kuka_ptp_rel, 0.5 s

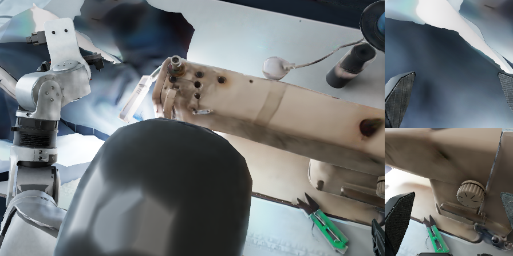R joints 23 -20 -69 -36 32 42 74, 162 -280 195, 88 37 -28, 38 -93 -5, 82. L joints -31 32 15 2 -60 66 51, 347 304 69, 57 39 -72, 51 -86 -7, 82. Camera -6 -28 763, 37 10 -92, 26 -97 0

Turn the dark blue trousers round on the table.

L: PTP_REL {A1 -5.34, A2 -1.77, A3 -3.07, A4 12.86, A5 4.61, A6 -5.11, A7 -2.04}
